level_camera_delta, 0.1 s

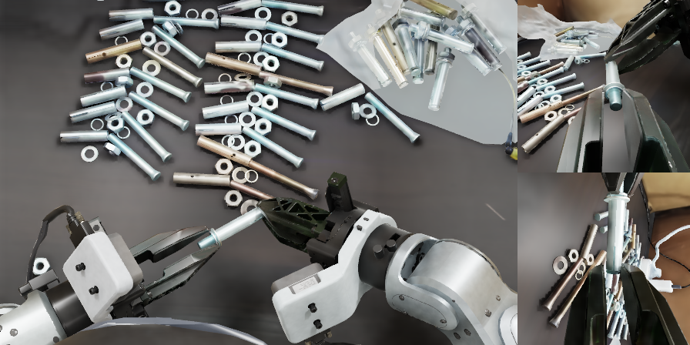R 11 670 182, -76 48 44, -23 -83 51, 10. L -47 665 154, 86 14 50, 51 0 -86, 12. Camera 759, 0 95 31, 100 0 0

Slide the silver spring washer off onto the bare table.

R501499502500501500490 L498500500500500500493
